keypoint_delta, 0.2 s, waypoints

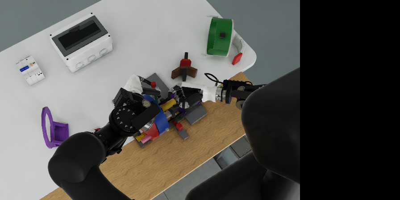R 73 1076 487, -74 -45 -49, -57 4 82, 19, tips -110 117 151, -123 162 166, -106 114 121, -122 112 104, -143 110 95. L 15 970 498, 75 44 49, -65 34 68, 15, tips 48 118 186, 51 170 197, 52 125 145, 71 130 131, 93 133 126. Camera 1173, 0 91 42, 100 0 0

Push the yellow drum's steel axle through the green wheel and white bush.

R495498503498498502503498494t500500500i500500500 L499499501509496490490506510t500499500i500500500
